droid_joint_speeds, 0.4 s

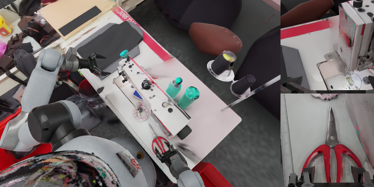R joints -30 30 -61 121 34 -28 -7, 245 -35 81, 15 61 -78, 97 -24 0, 57. L joints 111 -68 -91 -113 -12 28 68, 298 471 235, 75 -29 -60, -37 -93 -1, 102. Camera 118 -10 1069, 23 27 -94, 76 -65 0

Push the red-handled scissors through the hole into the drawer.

[0.01, 0.01, 0.01, 0.01, 0.01, 0.01, 0.00, 0.45, 0.00, 0.00, 0.00, 0.00, 0.00, 0.00, 0.00, 0.00]
